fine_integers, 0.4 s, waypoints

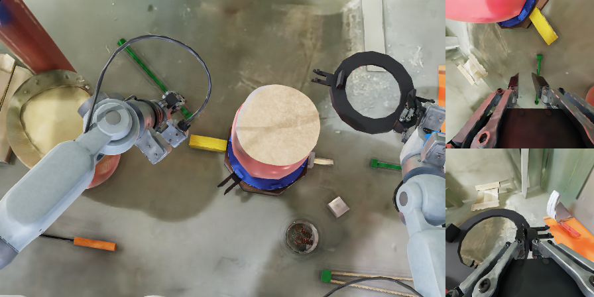R 573 -304 178, 85 -1 -52, -6 -100 -8, 7. L 472 198 154, 48 -25 -84, -62 58 -52, 28. Camera 133 39 1247, 23 4 -97, 18 -98 0
57261,-30351,17802,-27010,1362,-15178,698,47238,19839,15406,-11304,24778,-6284,2753

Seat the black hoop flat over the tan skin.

57323,-25624,30954,-25194,-1559,-14283,0,51893,23308,8971,-12598,26070,-51,2890
